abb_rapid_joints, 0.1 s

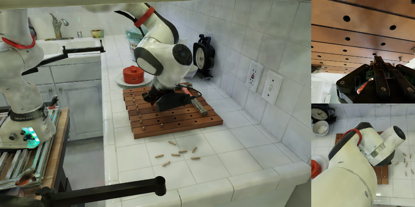R joints -28 19 9 -118 31 112 -141, 502 -48 49, -14 60 -79, -97 -23 -1, 4. Camera 344 -796 500, 19 83 -52, 97 -23 0
MoveAbsJ [-28.1,18.9,9.1,-118.1,31.4,111.9,-141.4], vmax, fine, tool0;
g_MoveTo 4.1;

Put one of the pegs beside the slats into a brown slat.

MoveAbsJ [-27.8,19.8,9.0,-117.1,31.1,112.0,-140.5], vmax, fine, tool0;
g_MoveTo 0.3;
